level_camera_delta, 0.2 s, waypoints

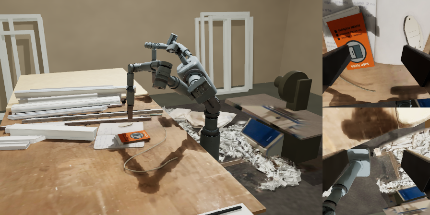R -63 656 2516, 0 100 0, 4 0 100, 87. L -206 687 1748, -5 100 -4, -16 3 99, 88. Base. Head 24 58. Camera 830, 0 34 94, 100 0 0

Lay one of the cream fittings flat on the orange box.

R500500500 L481524528502486502501 E499500
